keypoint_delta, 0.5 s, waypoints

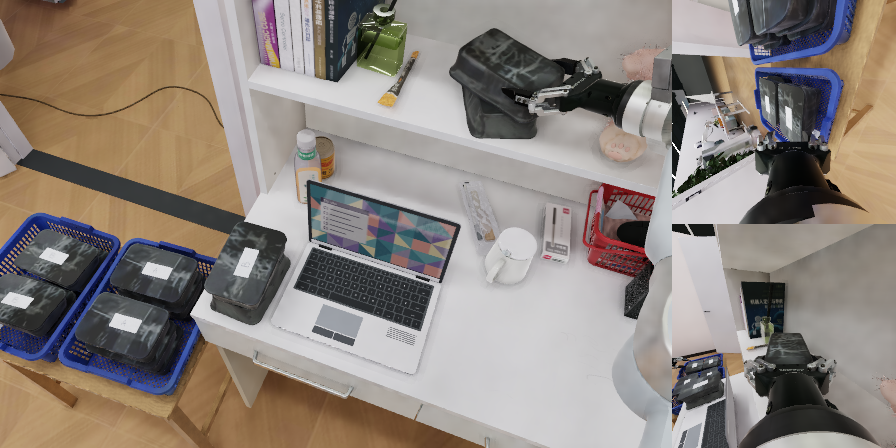R 306 576 694, -62 31 72, 76 -1 65, 102. L -745 1051 502, -9 60 80, -21 77 -60, 65. Camera 1003, 0 82 57, 100 0 0

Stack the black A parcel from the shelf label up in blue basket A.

R499503501531499526467500472 L505454483519514491516486510
